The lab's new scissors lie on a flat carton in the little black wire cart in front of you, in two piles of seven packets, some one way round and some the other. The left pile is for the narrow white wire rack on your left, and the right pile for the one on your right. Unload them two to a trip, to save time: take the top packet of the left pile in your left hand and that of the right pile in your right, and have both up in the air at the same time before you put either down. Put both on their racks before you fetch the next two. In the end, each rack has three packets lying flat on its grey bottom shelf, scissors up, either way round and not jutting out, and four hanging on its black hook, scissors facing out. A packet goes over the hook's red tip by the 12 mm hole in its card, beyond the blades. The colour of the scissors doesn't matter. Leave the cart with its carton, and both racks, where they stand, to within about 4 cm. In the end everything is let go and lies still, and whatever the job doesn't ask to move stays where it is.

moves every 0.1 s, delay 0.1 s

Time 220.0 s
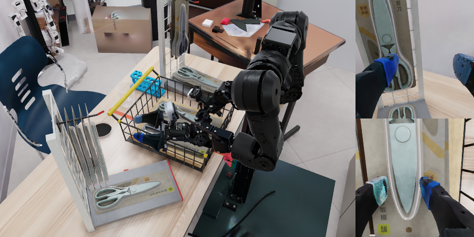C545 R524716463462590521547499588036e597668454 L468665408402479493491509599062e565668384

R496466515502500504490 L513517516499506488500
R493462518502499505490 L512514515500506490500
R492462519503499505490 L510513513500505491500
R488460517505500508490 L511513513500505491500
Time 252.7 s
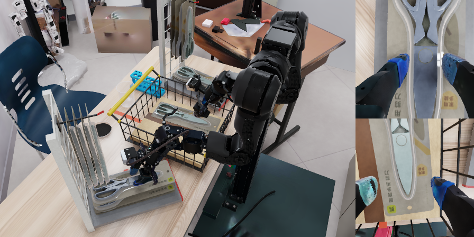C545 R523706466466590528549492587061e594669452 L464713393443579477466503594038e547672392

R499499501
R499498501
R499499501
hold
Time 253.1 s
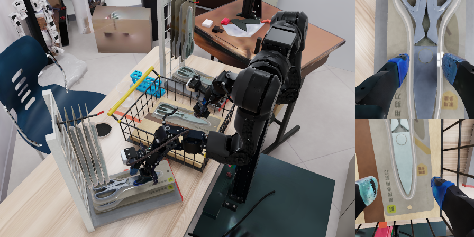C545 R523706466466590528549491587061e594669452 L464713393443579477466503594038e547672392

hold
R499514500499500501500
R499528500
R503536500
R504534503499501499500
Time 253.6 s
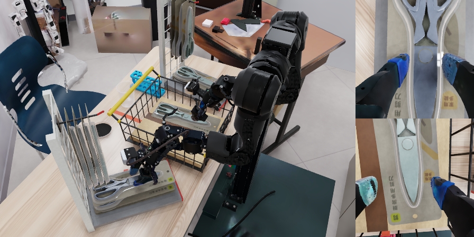C545 R520711465463589527549494587061e594669452 L464713393443579477466503594038e547672392

R505526502499501499495
R506519502500500498495
R504511500499500498477
R504506500499500498480
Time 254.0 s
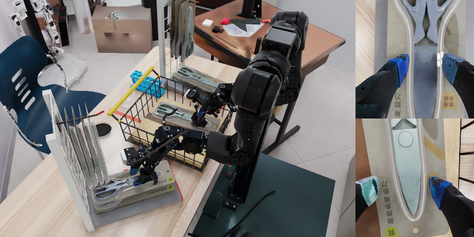C545 R521719465463589527549495587053e594669453 L464713393443579477466503594038e547672392

R504504501500501499466
R504504500500500499475e501501506
R503501500500500498478e501501506
R504499500499500498478
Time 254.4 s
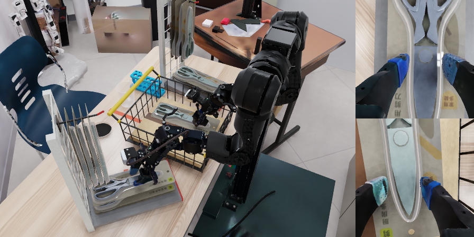C545 R521720466463589527550494586037e594669453 L464713393443579477466503594038e547672392

R503484500500500499478
R500469501
R494452503501499504490
R491443504502499506490
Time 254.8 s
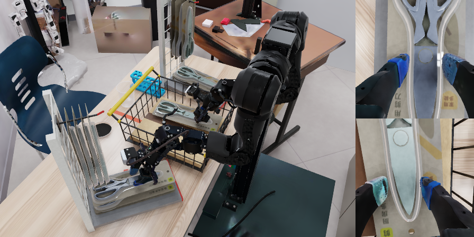C545 R522713465466590526550493586037e594669455 L464713393443579477466503594038e547672392

R488441517505499511490
R488444526506499514490
R490463524508495510490e499501510
R490478519508490506490e500500513
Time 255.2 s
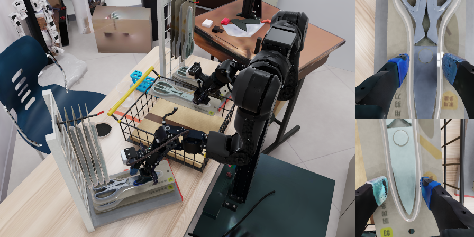C545 R519693471455584530548494588037e592670458 L464713393443579477466503594038e547672392

R490487514508486504490
R489485517510484505490
R488484517511483505490
R488484517511483505490
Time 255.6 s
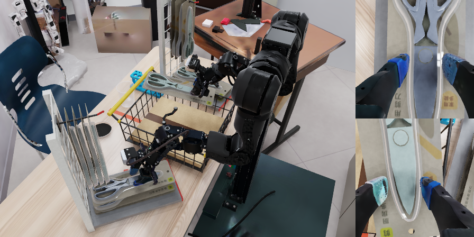C545 R515688476445579529530486594037e593669465 L464713393443579477466503594038e547672392

R488482517511484505490
R489481516510484505490
R491479515510483506490
R493478515510483506490
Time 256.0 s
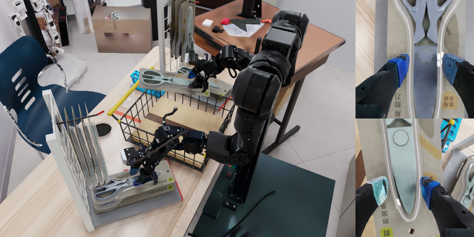C545 R511683481435572524507475597037e594667474 L464713393443579477466503594038e547672392

R496476513510484506490
R497474512510484506490
R499473511510483506490
R500472511511483506490
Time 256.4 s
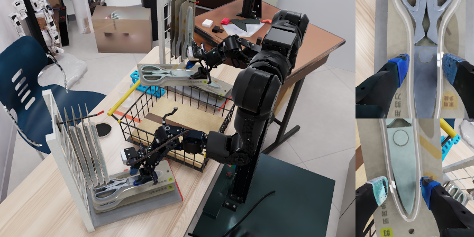C545 R510675485426566516486463592037e597663484 L464713393443579477466503594038e547672392

R503470509510483506490
R505468507510483506490
R507467508510484506490
R508469506510483506490
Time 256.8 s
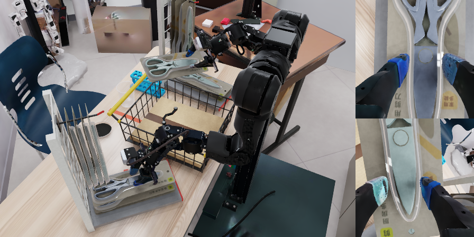C545 R511664489419559505469450581037e602655493 L464713393443579477466503594038e547672392

R509470506510483506490
R510470505509483505490e520460522
R508473505508486504490e518459520
R507479505508488502490
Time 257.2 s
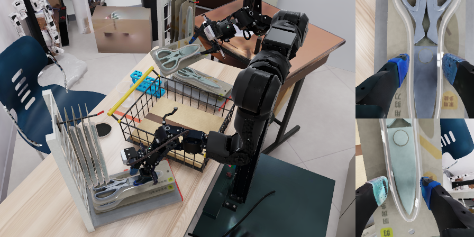C545 R514652490415552492455437564037e608645500 L464713393443579477466503594038e547672392

R504490503503494501490
R502496502
Re503495501
Re502495501
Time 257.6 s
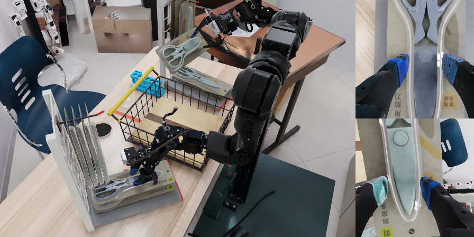C545 R516648491415552488452434557037e611639502 L464713393443579477466503594038e547672392

hold
hold
hold
hold
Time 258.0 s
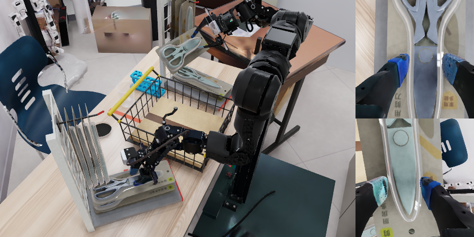C545 R516648491415552488452434557037e611638503 L464713393443579477466503594038e547672392

hold
hold
hold
R500500500502499500490e500498501
R500502503506499499490e500492504
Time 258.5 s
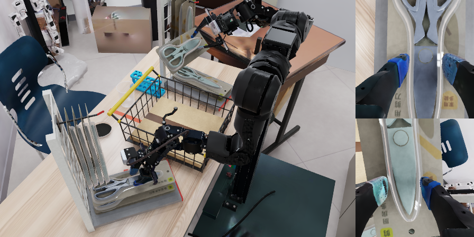C545 R516648491415551488452434557037e611637503 L464713393443579477466503594038e547672392

R500505506513497497490e499484508
R500507509519495496490e499475511
R501508512524494495490e498468512
R502506517528493494490e497461511
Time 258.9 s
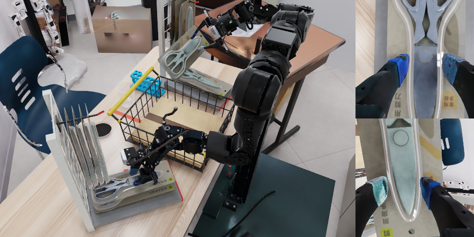C545 R516650494418557494446426541037e611630506 L464713393443579477466503594038e547672392

R504506519532490492490e496456510
R507506521534488491490e495451506
R509507524535487489490e493451501
R513508525534488487490e492441497
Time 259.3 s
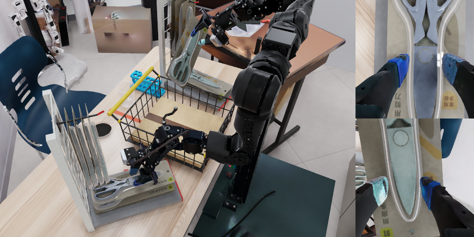C545 R517651502424564511436424496037e610614509 L464713393443579477466503594038e547672392

R515503527534487486490e489422492
R518497530535486485490e487408484
R526493542539487483490e490417476
R527493539534490482490e493446475
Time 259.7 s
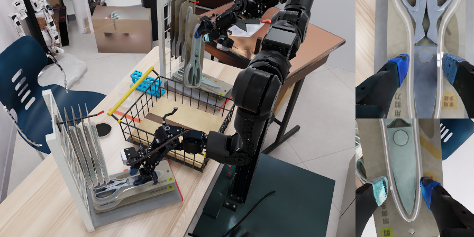C545 R523653510433570526428448454037e606597507 L464713393443579477466503594038e547672392

R521494527524491485490e494466480
R517492522520493487490e494473482
R514492519515496490490e496481485
R509494513510498494490e498489491
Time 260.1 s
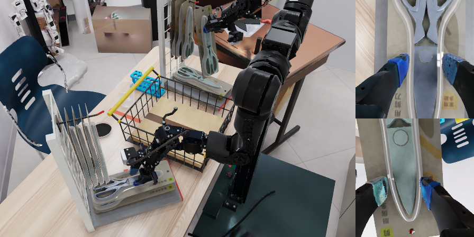C545 R531652520444572540428481433037e603581499 L464713393443579477466503594038e547672392

R504496508505499498490e500496496
R501497504
R500497503
R500497504
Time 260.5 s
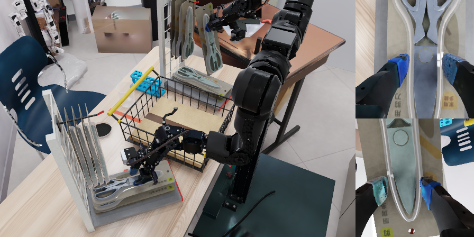C545 R532651521446573542429487431037e603579497 L464713393443579477466503594038e547672392

R500497503
R500497503
R500497503
R500499502
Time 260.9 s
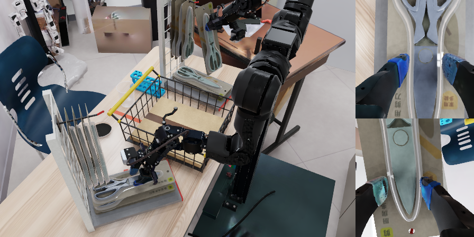C545 R532651522446572543429488431037e603579497 L464713393443579477466503594038e547672392

hold
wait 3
R497497505 L500508499501501501490
R493493511 L500515499
R491493512 L502517498
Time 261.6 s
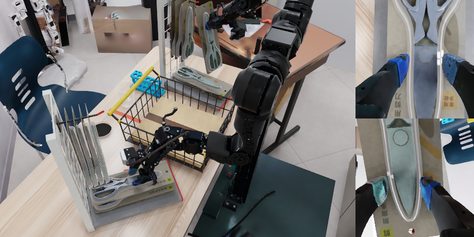C545 R532650524446572544428488431037e603579497 L463714393441578478467502594038e547672392

R491496508 L503515499
R493500504e488495500 L502508499500500500514
R493500503e488494499 L501504499500500500510
R494500503 L501501500500500500523e500500493
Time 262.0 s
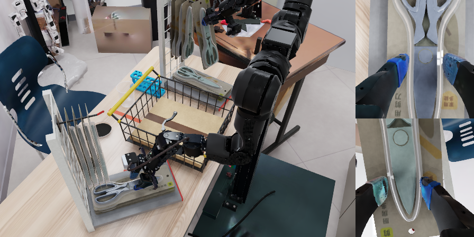C545 R529648527446571545428488431037e600578498 L464719392441578478467502594043e547672393

R494501502 L502500500501500499515e500500493
R493503502 L503488500500501499509
R492505503 L507478500
R491506504500500501490 L508468501
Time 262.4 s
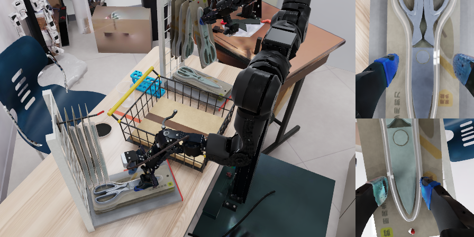C545 R527648529446571545429489431036e597578498 L464715393441578479467500594062e547672391

R491506504 L510466502
R495505502 L507479502
R494503504502497504490 L508482502
R492503506504494507490 L512482502
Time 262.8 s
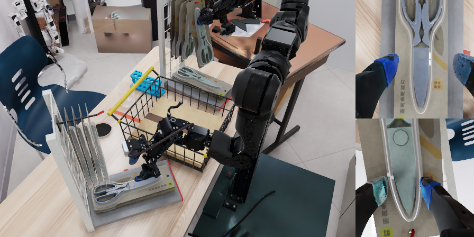C545 R524649531444569546429490430036e595579500 L466704394441578479467500594062e548672389

R495504505503496505490 L509483502e506500504
R494505506504496505490e496505505 L507489501e505500506
R491504508506493507490 L509492503
R491505509506493508490 L505494500
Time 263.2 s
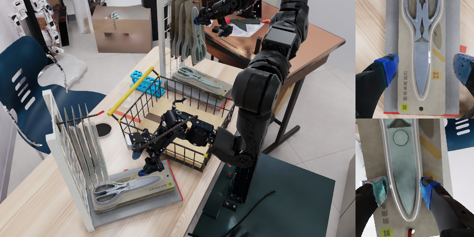C545 R520650533435560546436489424036e594582503 L469697394441578479467501594062e549672390

R493505508505495507490 L503499501
R494504505503496505490 L503503501
R497503503501498502490 L503503500
R497503503501498502490 L503503500
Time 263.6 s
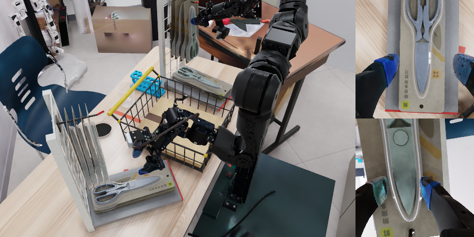C545 R518650536427551545443489419036e593585506 L469695394440577478467501594062e549672390

R495503503502497503490 L503503501
R495503504502498503490 L503503501
R495502503501498503490 L502502500
R495501502501498502490
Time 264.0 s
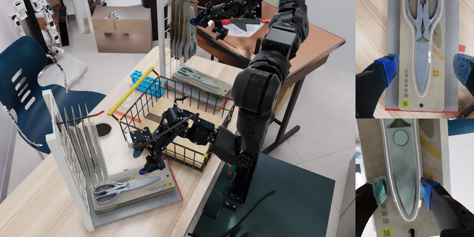C545 R516651538424548544445490417036e593587507 L470696394441578479467501594062e549672390

R497502501
R498501500
R498501499
R499500498
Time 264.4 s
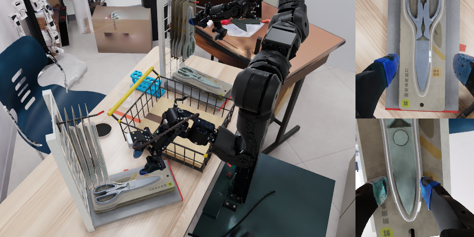C545 R516652539423546544446491416036e592588507 L470696394441578479467501594062e550672390

R499500498
R500501498
hold
R500501499499500501514
R500501499499500501512
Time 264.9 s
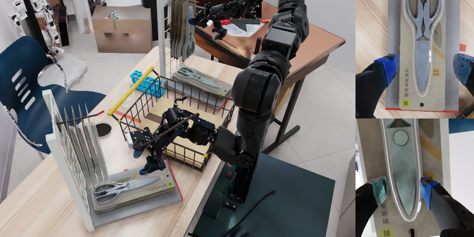C545 R515652539423546544447490416037e592588507 L470696394441578479467501594062e550672390

R500501499500500500524
R501500499500500500515
R509500494500500500508
R517501488
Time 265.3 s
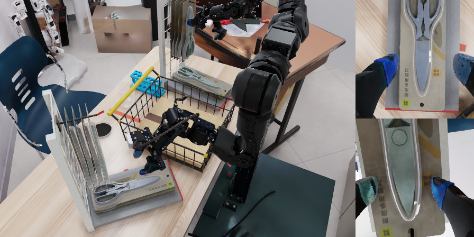C545 R516652538422546543447489416061e593588507 L470696394441578479467501594062e550672390

R520501486
R519500487
R517499489
R516499490
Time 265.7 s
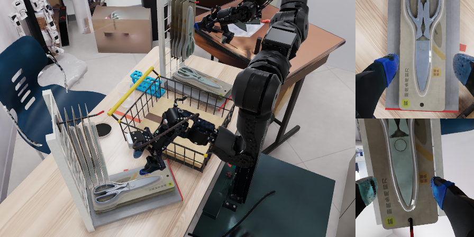C545 R523652533422546543447489416061e597586505 L470696394441578479467501594062e550672390

R514499491
R512499492
R508499494
R506499496
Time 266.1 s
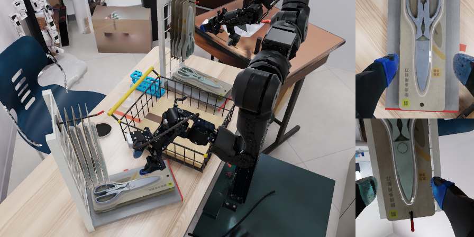C545 R528652529423546543446489416061e599584503 L470696394441578479467501594062e550672390

R506499496
R506500496
R506500496
R506499496
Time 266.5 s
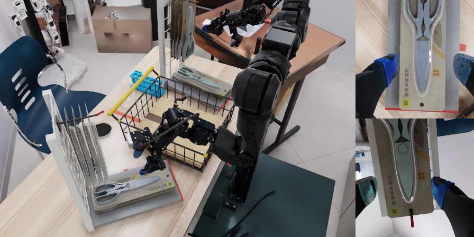C545 R530652528422546543446489416061e599583502 L470696394441578479467501594062e550672390

R505499497
R504499497
R502499498
hold
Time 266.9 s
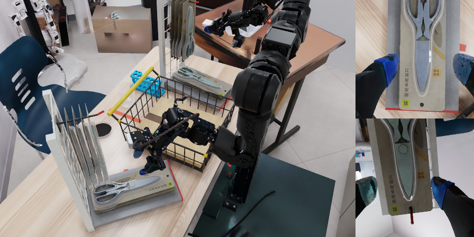C545 R531652527423546543446489416061e600582501 L470696394441578479467501594062e550672390

hold
hold
hold
hold
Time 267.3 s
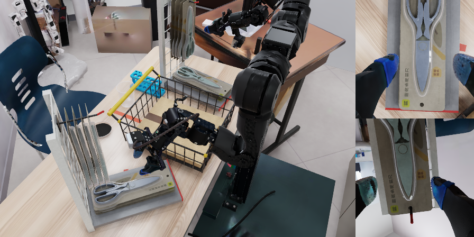C545 R531652527423546543446489416061e600582501 L470696394441578479467501594062e550672390

hold
hold
hold
hold
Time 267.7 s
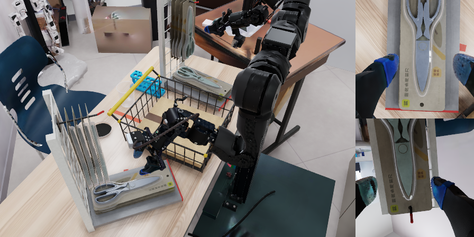C545 R531652527422546543447489416061e600582501 L470696394441578479467501594062e550672390

hold
hold
hold
hold
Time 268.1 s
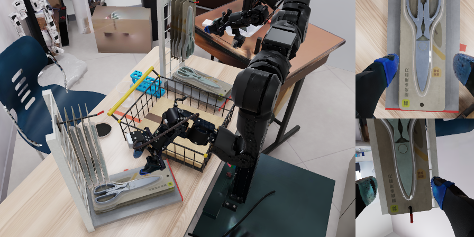C545 R531652527422546543447489416061e600582501 L470696394441578479467501594062e550672390

done
